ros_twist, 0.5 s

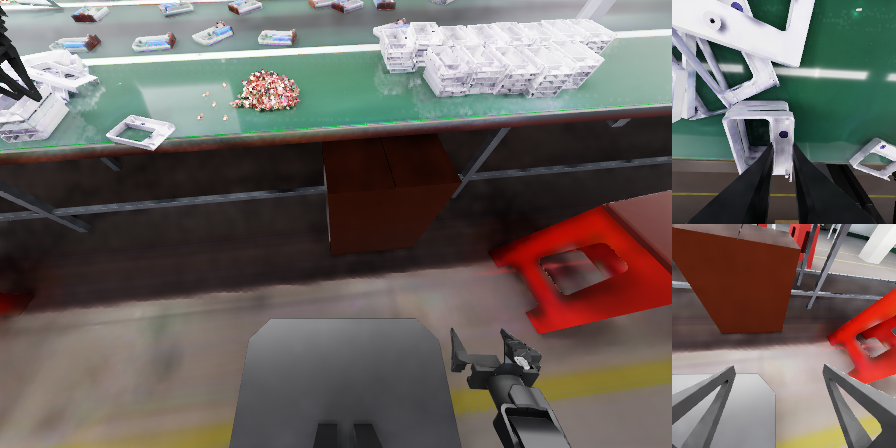R 243 -284 -255, 86 -9 -51, -2 -99 15, 99. L 606 576 53, 1 -1 -100, 17 -99 1, 20. Base. Camera 219 25 265, 50 0 -87, 0 -100 0

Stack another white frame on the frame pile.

right_twist: {linear: {x: 0.000, y: 0.000, z: 0.000}, angular: {x: 0.00, y: 0.00, z: 0.00}}
right_gripper: {position: 0.099}
left_twist: {linear: {x: -0.004, y: 0.007, z: -0.004}, angular: {x: 0.00, y: 0.00, z: 0.01}}
left_gripper: {position: 0.008}
cmd_vel: {linear: {x: 0.000, y: 0.000}, angular: {z: 0.000}}
